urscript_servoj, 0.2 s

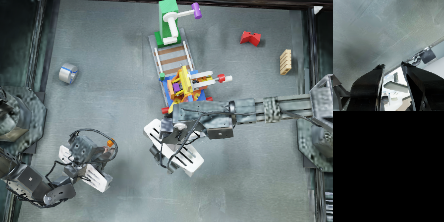R joints 4 20 -7 21 69 131, -120 10 130, -35 9 -93, -65 -75 17, 23. L joints -45 3 41 58 66 -142, -81 159 81, 59 -51 -62, 55 82 -15, 1. Camera -184 7 948, 25 1 -97, 5 -100 1
servoj([0.0728, 0.3553, -0.1170, 0.3742, 1.2050, 2.2870]) # right
rq_move(164) # right
servoj([-0.7940, 0.0605, 0.7206, 1.0170, 1.1604, -2.4824]) # left
rq_move(249) # left

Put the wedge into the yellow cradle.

rq_move(162) # right
servoj([-0.8328, 0.1280, 0.6701, 1.0863, 1.1654, -2.5067]) # left
rq_move(255) # left
